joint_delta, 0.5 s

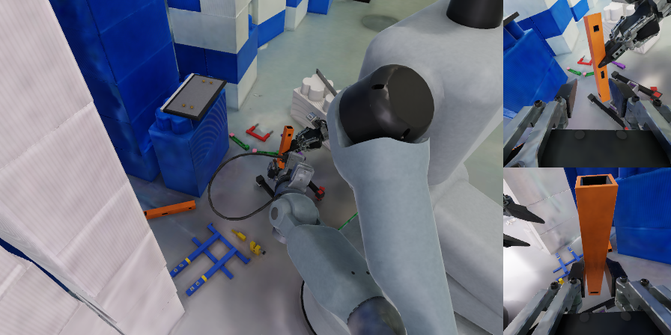R joints -55 36 -29 102 43 10 -20, 331 -1 260, 36 88 -29, 88 -43 -21, 24. L joints 115 -62 -27 -129 14 -1 20, 273 76 305, 68 -59 -43, -73 -61 -31, 43. Camera -143 566 1000, 50 -44 -75, -66 -75 0

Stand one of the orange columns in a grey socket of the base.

R590499464501372415419476 L500500499501501502500501
